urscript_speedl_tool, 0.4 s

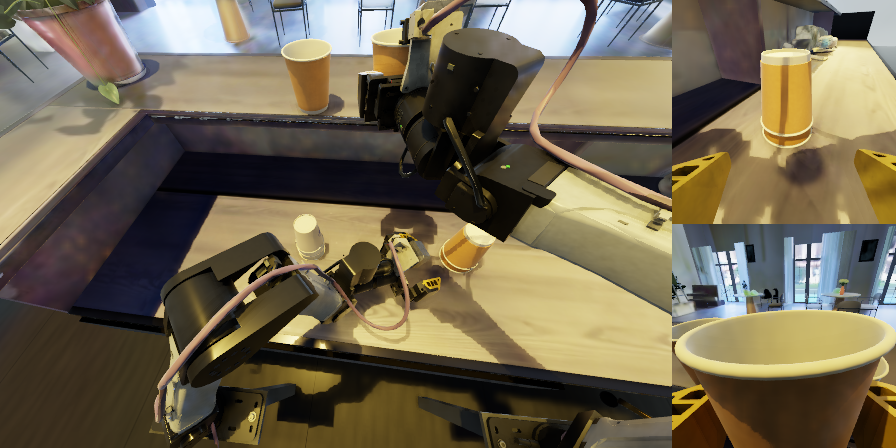R 88 171 377, -12 -1 99, 99 0 11, 76. L 180 490 216, 94 15 31, 31 -1 -95, 94. Camera 567, -3 84 55, 100 4 0

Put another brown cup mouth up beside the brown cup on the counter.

speedl(in_tool([-0.066, -0.131, 0.147, -0.16, 0.09, -0.07]), a=5) # right
rq_move(57) # right
speedl(in_tool([-0.004, 0.002, 0.000, 0.00, -0.02, 0.01]), a=5) # left
rq_move(0) # left
